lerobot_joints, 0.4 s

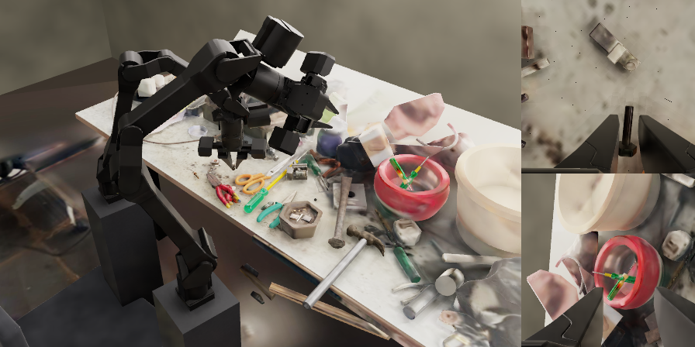R joints -20 65 97 -66 0 68, 267 -314 402, 78 -28 -56, -62 -17 -77, 24. L joints -25 107 69 -49 -11 -75, 322 108 28, 12 16 -98, 77 -64 -1, 8. Camera -316 -891 872, 48 65 -59, 81 -59 0
{"right_j1.pos": -19.7, "right_j2.pos": 65.1, "right_j3.pos": 96.9, "right_j4.pos": -66.3, "right_j5.pos": -0.1, "right_j6.pos": 68.4, "right_grip.pos": 28, "left_j1.pos": -24.7, "left_j2.pos": 107.4, "left_j3.pos": 69.3, "left_j4.pos": -49.2, "left_j5.pos": -11.4, "left_j6.pos": -74.8, "left_grip.pos": 9}

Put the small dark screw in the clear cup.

{"right_j1.pos": -19.7, "right_j2.pos": 65.1, "right_j3.pos": 96.9, "right_j4.pos": -66.3, "right_j5.pos": -0.1, "right_j6.pos": 68.4, "right_grip.pos": 29, "left_j1.pos": -25.1, "left_j2.pos": 106.3, "left_j3.pos": 71.1, "left_j4.pos": -52.1, "left_j5.pos": -11.5, "left_j6.pos": -75.4, "left_grip.pos": 0}
